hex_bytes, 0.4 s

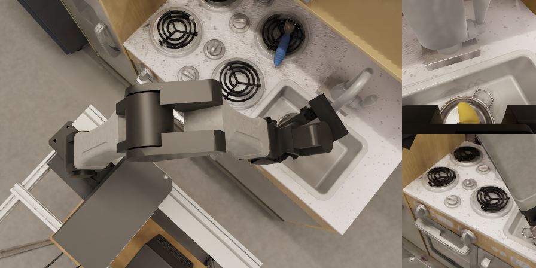R 235 830 160, 62 69 38, 50 3 -87, 23. Camera 884, 0 98 19, 100 0 0

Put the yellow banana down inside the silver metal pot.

75A7FA85680E7DB810FFF
